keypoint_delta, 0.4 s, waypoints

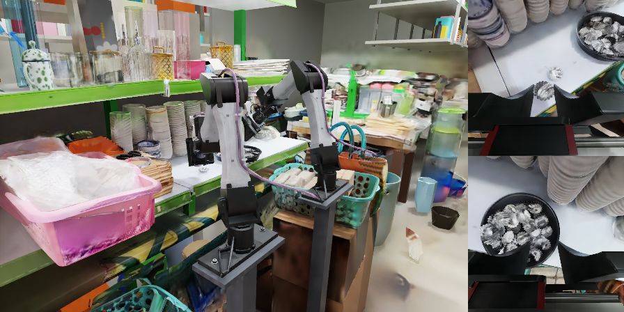R 69 340 1421, -64 66 39, 45 -9 89, 62. L -139 372 1122, -28 39 88, 95 0 31, 43. Camera 434, 0 29 96, 100 0 0

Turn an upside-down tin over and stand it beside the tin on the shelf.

R499511498498500489501505498 L475524525492492500504492504
